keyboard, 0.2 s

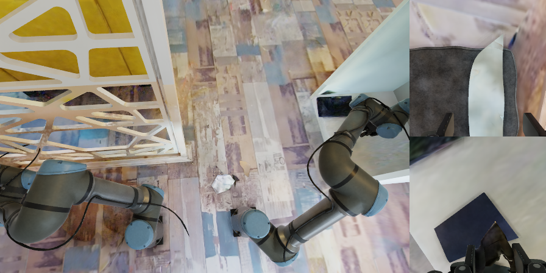R 899 1070 424, 1 100 0, 93 -1 -37, 42. L -883 1135 130, -26 96 -10, -35 0 93, 75. Camera 1210, 3 94 35, 100 -4 0

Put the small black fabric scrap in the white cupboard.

R> d5 f1 s4 e1 x40
